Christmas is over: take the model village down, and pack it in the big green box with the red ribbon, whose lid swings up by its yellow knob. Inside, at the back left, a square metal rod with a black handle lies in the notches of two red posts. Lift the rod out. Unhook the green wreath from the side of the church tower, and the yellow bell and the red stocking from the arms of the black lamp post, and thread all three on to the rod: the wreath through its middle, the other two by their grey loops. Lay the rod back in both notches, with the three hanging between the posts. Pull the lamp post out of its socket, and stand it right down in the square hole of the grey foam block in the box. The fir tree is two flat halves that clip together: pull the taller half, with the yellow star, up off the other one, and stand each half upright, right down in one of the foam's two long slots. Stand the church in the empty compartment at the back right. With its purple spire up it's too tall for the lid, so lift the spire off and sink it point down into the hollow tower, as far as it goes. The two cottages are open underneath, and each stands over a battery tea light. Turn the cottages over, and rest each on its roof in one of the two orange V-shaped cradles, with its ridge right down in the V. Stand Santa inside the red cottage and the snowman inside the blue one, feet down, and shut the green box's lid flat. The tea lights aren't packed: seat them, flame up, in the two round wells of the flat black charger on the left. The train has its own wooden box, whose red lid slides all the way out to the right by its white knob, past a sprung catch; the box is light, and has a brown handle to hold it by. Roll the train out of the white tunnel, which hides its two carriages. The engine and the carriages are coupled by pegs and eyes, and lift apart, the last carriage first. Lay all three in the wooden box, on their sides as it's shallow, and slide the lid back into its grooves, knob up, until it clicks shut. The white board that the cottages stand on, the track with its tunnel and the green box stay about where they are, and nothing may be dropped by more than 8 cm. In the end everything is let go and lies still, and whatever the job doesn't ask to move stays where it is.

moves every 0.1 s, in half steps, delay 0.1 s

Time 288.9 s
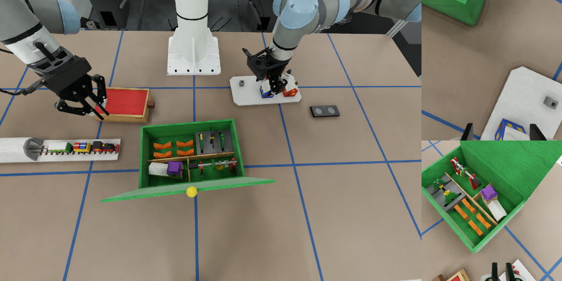C565 R431615320527594479439500420015 L562646377503600506452496588076

L523508531497520504500
L524510533498522502500
L526510535498522502500
L526512535496524501500
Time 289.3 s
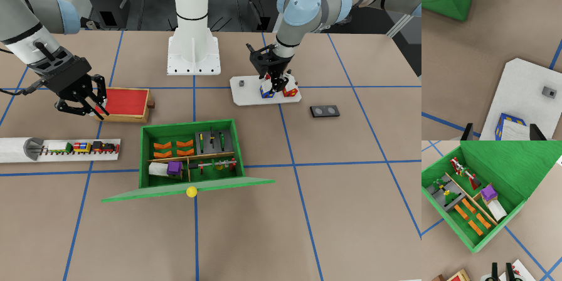C565 R431615320527594479439500420015 L565647381502600505460496591076

L521508528498520502500
L521508528497520504500
L520508526497518504500
L520508526497518504500
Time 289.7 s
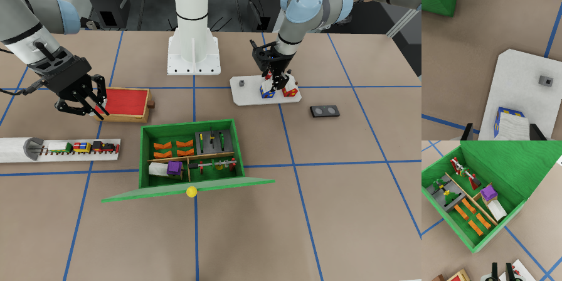C565 R431615320527594479439500420015 L568648384502600504468497595076

L520508524498518502500
L518508524498516502500
L516508521498514502500
L515506519498514502500
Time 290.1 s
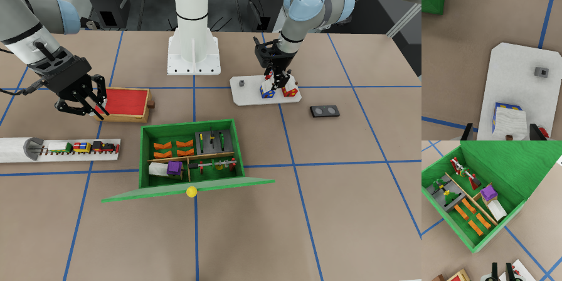C565 R431615320527594479439500420015 L570650387501600503474498597076

L513506517498512502500
L511504516498512502500
L508502512498508502500
L506502511498508502500
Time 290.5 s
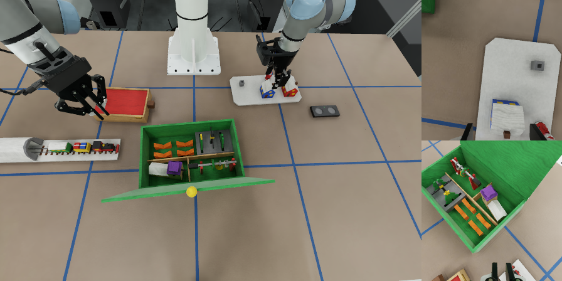C565 R431615320527594479439500420015 L572650389501600502479498598076

L506502509498506502500
L506502509500506502500
L506502509500506502500
L507502507500506500500
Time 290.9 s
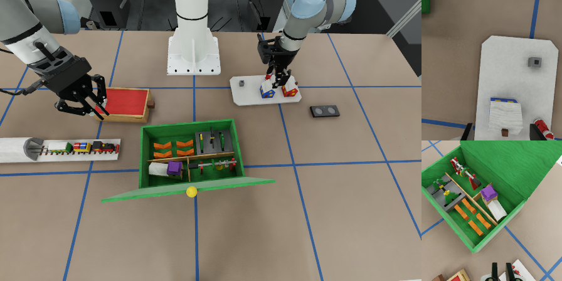C565 R431615320527594479439500420015 L573651391500600501482499598076

L505502507500506500500
L505500507498506500500
L503500507
L503500507498506502500
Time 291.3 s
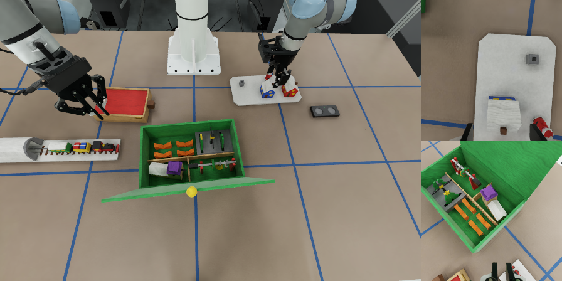C565 R431615320527594479439500420015 L574651392501600501484499599076

L503500505
L503500505
L503500505
L503500505500504500500
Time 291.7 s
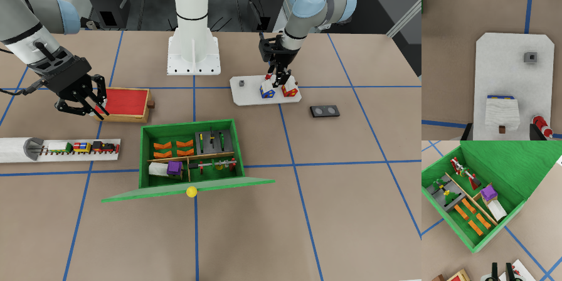C565 R431615320527594479439500420015 L574652392500600501486499599076

L503500505
L503500505500506500500
L505500507
L503500505
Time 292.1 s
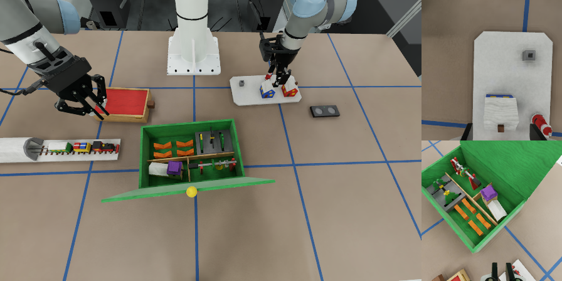C565 R431615320527594479439500420015 L575652393500600501487499599076

L501500504
hold
hold
hold
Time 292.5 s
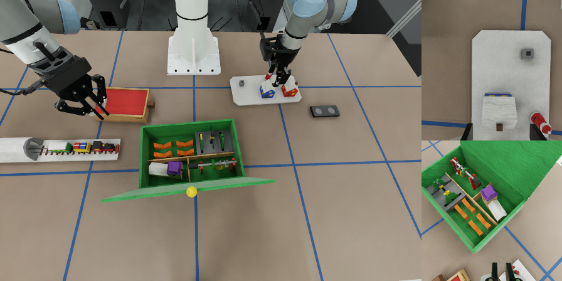C565 R431615320527594479439500420015 L575652394500600501488499599076

hold
L500508498
L500516498
L500524498
L502532500
L502528500
L500526500
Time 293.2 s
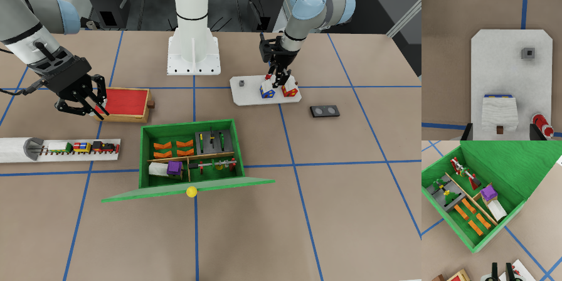C565 R431615320527594479439500420015 L575655394500600501489499599076

L500524500
L500524500
L500524500
L500522500
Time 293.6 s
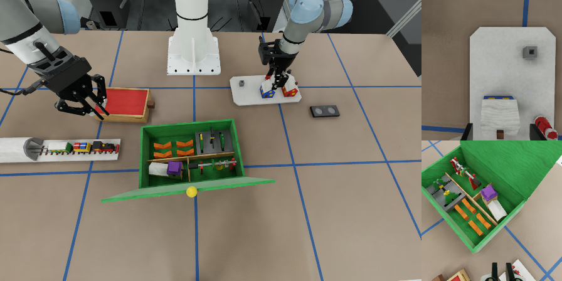C565 R431615320527594479439500420015 L575658394500600501489499599076

L500520498
L500518498
L498516498
L498516500
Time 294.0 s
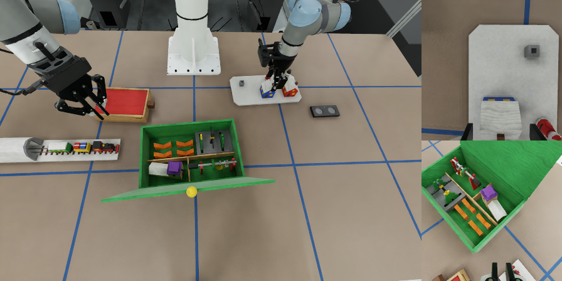C565 R431615320527594479439500420015 L576660394500600501489499599076

L498514500
L500514500
L500512500
L500512500
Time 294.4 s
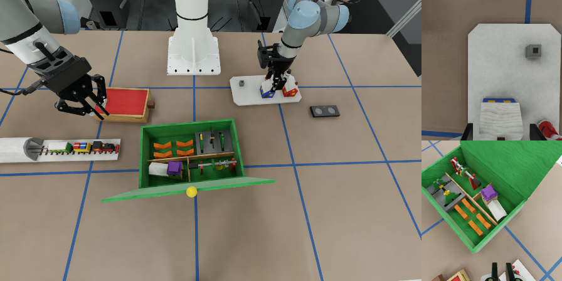C565 R431615320527594479439500420015 L575661394500600501489499599076

L500510500
L500510500
L500510498
L500510498
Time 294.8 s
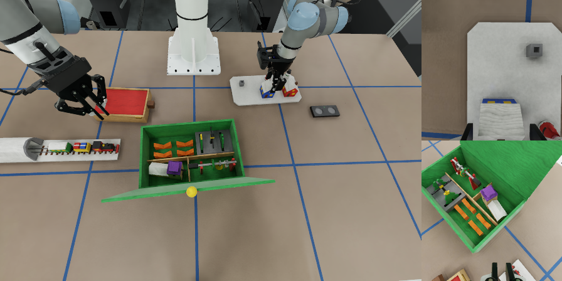C565 R431615320527594479439500420015 L575662394500600501489499599076

L498510498
L498510500
L498510500
L500510500
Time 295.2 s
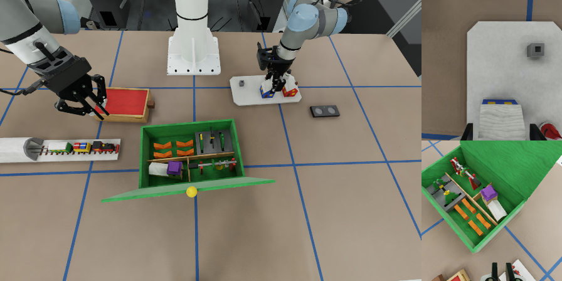C565 R431615320527594479439500420015 L575663394500600501489499599076

L500508500
L500506500
L500504500
L500504500500500500460
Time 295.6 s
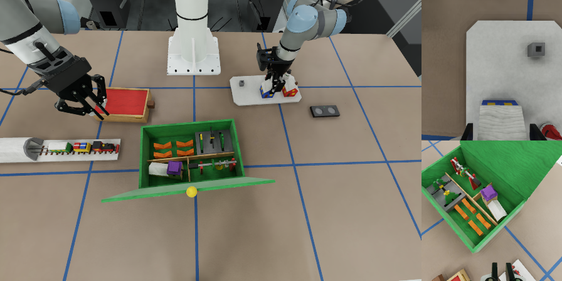C565 R431615320527594479439500420015 L575664394500600501489499599076

L500502498500500500460
L500502498500500500460
hold
L500500500500500500460
